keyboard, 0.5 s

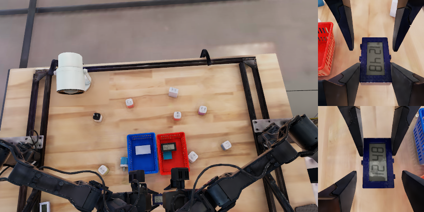R 27 839 -29, -60 80 -2, -4 -1 100, 51. L -16 842 -33, 78 63 4, 5 0 -100, 33. Camera 942, 0 94 33, 100 0 0

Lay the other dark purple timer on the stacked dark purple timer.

R> d10 r11 L> a14 f1 s1 x33
